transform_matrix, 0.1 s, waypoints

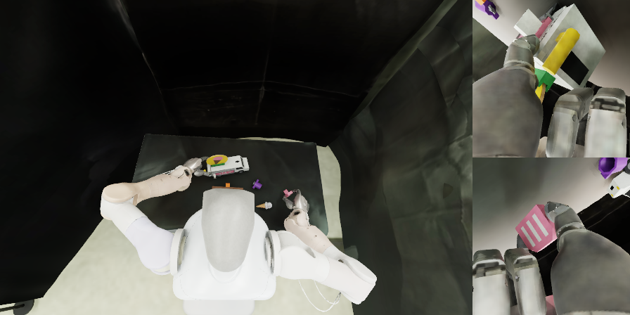R 314 -354 50, 51 28 -81, -50 87 -1, 43, tips -50 -72 201, -47 -127 201, -22 -78 98, -3 -80 91, 16 -86 80. L 468 132 81, 9 -58 -81, 98 18 -2, 73, tips -54 57 198, -54 146 198, -25 79 97, -3 80 94, 15 86 83. Camera -11 -22 1219, 44 -1 -90, 1 -100 2
right matrix: -0.698 -0.500 0.512 0.314 -0.412 0.866 0.284 -0.354 -0.585 -0.013 -0.811 0.050; gripper: 0.043; thumb: -0.050 -0.072 0.201; index: -0.047 -0.127 0.201; middle: -0.022 -0.078 0.098; ring: -0.003 -0.080 0.091; little: 0.016 -0.086 0.080
left matrix: -0.154 0.984 0.092 0.468 0.794 0.179 -0.582 0.132 -0.589 -0.017 -0.808 0.081; gripper: 0.073; thumb: -0.054 0.057 0.198; index: -0.054 0.146 0.198; middle: -0.025 0.079 0.097; ring: -0.003 0.080 0.094; little: 0.015 0.086 0.083

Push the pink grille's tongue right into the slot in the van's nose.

right matrix: -0.699 -0.501 0.510 0.313 -0.412 0.865 0.285 -0.355 -0.584 -0.011 -0.812 0.049; gripper: 0.024; thumb: -0.050 -0.071 0.201; index: -0.047 -0.126 0.200
left matrix: -0.152 0.984 0.089 0.467 0.795 0.175 -0.581 0.131 -0.587 -0.017 -0.809 0.081; gripper: 0.054; thumb: -0.055 0.056 0.198; ring: -0.003 0.080 0.093
